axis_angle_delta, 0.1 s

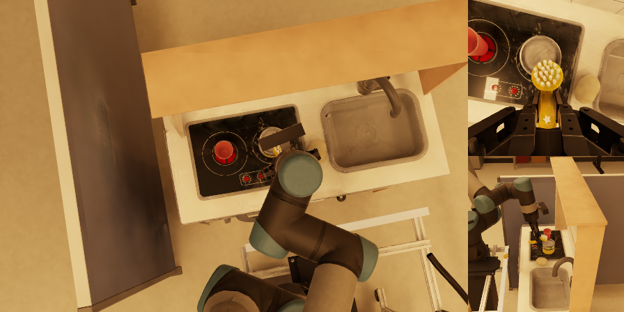R 346 -50 176, 19 -5 -98, 19 -98 9, 17. Camera 212 96 1415, 14 -2 -99, -18 -98 0

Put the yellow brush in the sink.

position: 2.2 -10.7 -2.0; rotation: -0.36 -0.03 -0.93 8.4; gripper: 0.0
